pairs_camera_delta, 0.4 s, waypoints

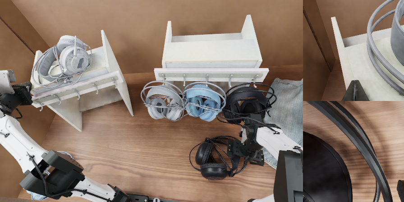R 390 252 764, 4 62 79, 94 23 -24, 92. L -477 -63 669, 5 -62 78, 99 -4 -10, 0. Camera 859, -17 -54 -82

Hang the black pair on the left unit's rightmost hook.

R: position x=-4 y=+5 z=+7 rotation rx=+0.2 ry=-0.1 rz=-0.7 grip=+1 | L: position x=+4 y=+8 z=+19 rotation rx=-2.0 ry=+4.1 rz=-0.9
